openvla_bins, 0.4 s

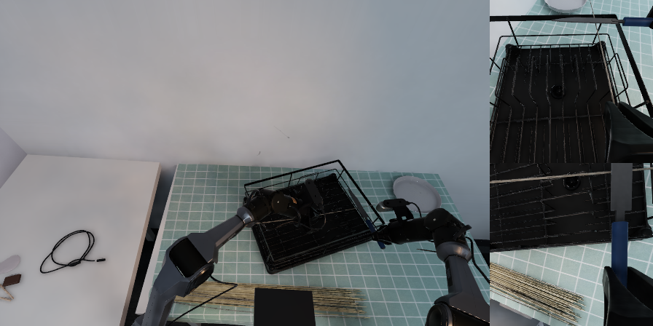R 414 227 789, -26 37 89, 96 -3 29, 15. L 225 168 819, 72 31 62, 22 74 -63, 3. Camera 925, 0 -63 -77

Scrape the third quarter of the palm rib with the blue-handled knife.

135 128 131 128 128 128 0 128 128 128 128 128 128 1
